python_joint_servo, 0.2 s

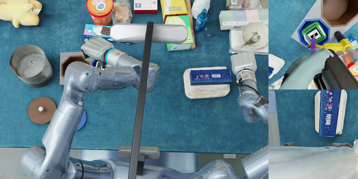R joints 47 -42 23 -118 10 44 -80, 413 -347 185, -20 -3 -98, 97 15 -21, 88, tips -20 81 137, -27 156 136, -31 81 85, -49 78 81, -63 79 64. L joints -119 -86 -13 -67 -82 98 56, 431 162 209, 19 -20 -96, 66 75 -2, 22, tips 15 100 116, 35 122 134, 29 80 71, 47 78 67, 63 84 55. Camera -44 -4 1356, 30 3 -95, 10 -99 0
right.servo_j([0.826, -0.727, 0.397, -2.059, 0.182, 0.765, -1.399])
right.gripper.move(0.088)
right.move_thumb(-0.020, 0.081, 0.137)
right.move_index(-0.027, 0.156, 0.136)
right.move_middle(-0.031, 0.081, 0.085)
right.move_ring(-0.049, 0.078, 0.081)
right.move_little(-0.063, 0.079, 0.064)
left.servo_j([-2.077, -1.497, -0.230, -1.170, -1.431, 1.713, 0.973])
left.gripper.move(0.022)
left.move_thumb(0.015, 0.100, 0.116)
left.move_index(0.035, 0.122, 0.134)
left.move_middle(0.029, 0.080, 0.071)
left.move_ring(0.047, 0.078, 0.067)
left.move_little(0.063, 0.084, 0.055)

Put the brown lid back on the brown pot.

right.gripper.move(0.095)
right.move_thumb(-0.020, 0.082, 0.137)
left.servo_j([-2.007, -1.271, -0.246, -1.530, -1.357, 1.621, 0.903])
left.gripper.move(0.028)
left.move_thumb(0.015, 0.100, 0.115)
left.move_index(0.035, 0.121, 0.134)
